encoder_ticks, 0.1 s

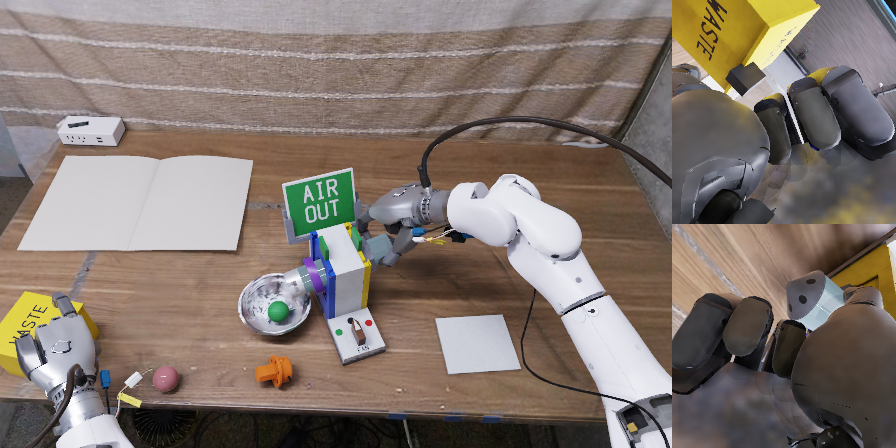R joints -31 -34 -22 -95 -43 23 48, 581 -94 126, -9 24 -97, -94 -33 0, 46, tips -17 -139 238, -16 -193 238, 4 -138 136, 28 -137 128, 36 -151 114. L joints 81 34 26 -114 90 72 1, 431 417 108, 47 53 -71, 47 53 70, 73, tips -64 128 223, -63 211 223, -24 140 124, -1 144 121, 16 150 113. Camera 27 -1 824, 66 -2 -75, -1 -100 1
1694,1662,1797,969,1555,2309,2592,46,-17,-139,238,-16,-193,238,4,-138,136,28,-137,128,36,-151,114,2967,2435,2344,749,3076,2871,2058,73,-64,128,223,-63,211,223,-24,140,124,-1,144,121,16,150,113

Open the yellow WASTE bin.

1694,1662,1797,969,1555,2309,2592,0,-17,-139,238,-15,-193,238,4,-138,136,28,-137,128,36,-151,114,2977,2409,2317,756,3089,2846,2062,76,-64,128,223,-63,211,223,-24,140,124,-1,144,121,16,150,113
